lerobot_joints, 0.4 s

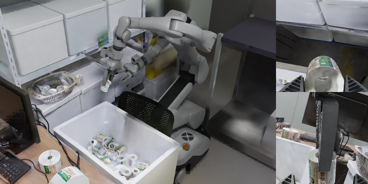R joints -114 -17 -15 -163 -21 -18 -18, 395 -180 387, 100 -2 -9, 1 -96 29, 77. L joints -74 -1 105 -79 -104 67 -14, 471 -171 402, 19 -22 -96, -97 -18 -16, 53. Camera 1482 1007 1381, -61 -56 -56, -67 74 0
{"right_j1.pos": -114.2, "right_j2.pos": -17.1, "right_j3.pos": -14.9, "right_j4.pos": -162.9, "right_j5.pos": -20.5, "right_j6.pos": -18.0, "right_j7.pos": -18.4, "right_grip.pos": 64, "left_j1.pos": -74.4, "left_j2.pos": -1.0, "left_j3.pos": 104.8, "left_j4.pos": -79.3, "left_j5.pos": -104.0, "left_j6.pos": 67.2, "left_j7.pos": -13.9, "left_grip.pos": 44}

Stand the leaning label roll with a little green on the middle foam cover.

{"right_j1.pos": -114.2, "right_j2.pos": -16.9, "right_j3.pos": -15.0, "right_j4.pos": -162.9, "right_j5.pos": -20.8, "right_j6.pos": -17.9, "right_j7.pos": -18.4, "right_grip.pos": 64, "left_j1.pos": -78.0, "left_j2.pos": -2.4, "left_j3.pos": 108.1, "left_j4.pos": -80.2, "left_j5.pos": -105.4, "left_j6.pos": 63.9, "left_j7.pos": -15.8, "left_grip.pos": 39}
